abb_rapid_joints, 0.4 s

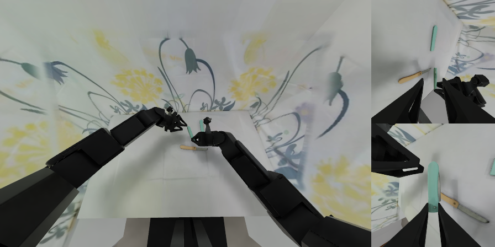R joints -1 18 32 -103 -56 -17 57, 422 -28 112, 22 68 -70, 22 -74 -64, 19. L joints 28 -27 -52 87 106 31 -50, 495 32 123, -2 -77 -63, 20 -62 76, 39. Torso joints 20. Base. Camera 223 23 641, 49 -1 -87, 0 -100 1
T_ROB_R: MoveAbsJ [-1.1,18.2,32.5,-103.4,-56.4,-16.6,57.4], vmax, fine, tool0;
T_ROB_R: g_MoveTo 18.7;
T_ROB_L: MoveAbsJ [28.0,-26.7,-51.7,86.7,105.5,31.1,-50.2], vmax, fine, tool0;
T_ROB_L: g_MoveTo 38.7;
Set_torso [20.0];
Set_base [0.0,0.0,0.0];

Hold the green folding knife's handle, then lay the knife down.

T_ROB_R: g_MoveTo 0.0;
T_ROB_L: MoveAbsJ [28.0,-25.1,-52.3,85.4,104.6,30.3,-49.0], vmax, fine, tool0;
T_ROB_L: g_MoveTo 39.9;
